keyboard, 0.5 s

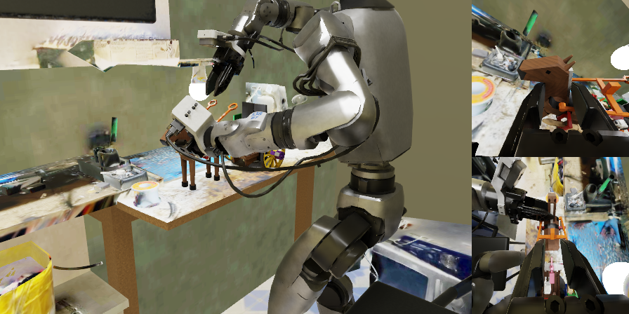R -49 101 821, -43 77 -48, -75 0 67, 19. L -105 188 756, -64 17 75, 57 -56 61, 33. Camera 302, 0 29 96, 100 0 0

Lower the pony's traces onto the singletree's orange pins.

R> a5 f13 s7 j1 L> x33
